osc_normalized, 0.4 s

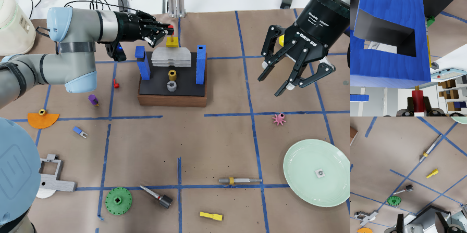R 455 -202 351, -35 42 -84, -80 -60 2, 43. L 735 19 219, 38 -78 -50, 90 44 0, 15. Camera 177 -28 802, 42 4 -91, -1 -100 -5

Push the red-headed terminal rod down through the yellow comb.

[0.000, 0.000, 0.000, 0.000, 0.000, 0.000, 0.03, -0.002, 0.000, -0.051, 0.000, 0.000, 0.000, 0.91]
